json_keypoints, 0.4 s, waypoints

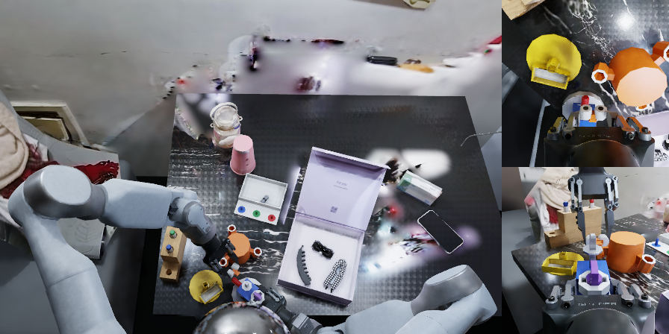R 278 -5 39, 58 72 -39, 78 -62 0, 48. L 330 43 83, -26 -42 -87, 84 -54 1, 42. Camera -31 -5 1344, 49 0 -87, 3 -100 1
{"right": {"points": [208.6, -91.7, 86.3, 251.0, 15.7, 39.3, 304.2, -26.6, 39.6]}, "left": {"points": [361.0, 93.2, 187.7, 356.3, 26.0, 83.6, 303.8, 59.7, 82.9]}}

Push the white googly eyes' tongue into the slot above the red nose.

{"right": {"points": [208.6, -91.7, 86.3, 268.0, 2.3, 39.4, 287.2, -13.0, 39.5]}, "left": {"points": [352.5, 87.4, 170.5, 326.9, 33.1, 66.1, 310.7, 45.0, 65.9]}}
